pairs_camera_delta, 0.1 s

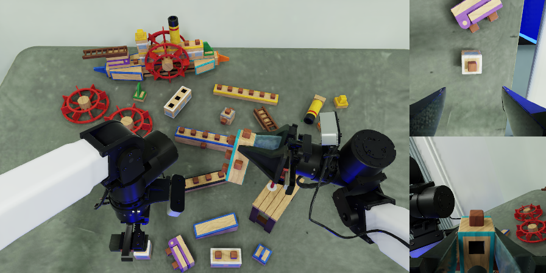R 70 13 544, -96 -26 12, 25 -53 81, 31. L -130 177 599, -7 67 74, 2 74 -67, 56. Camera 708, 0 -58 -81

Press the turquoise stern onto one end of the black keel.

R: position x=-24 y=+14 z=-9 rotation rx=+8.1 ry=-1.1 rz=-0.9 grip=-31 | L: position x=-7 y=-15 z=-31 rotation rx=-3.6 ry=+9.3 rz=-4.9 grip=+1
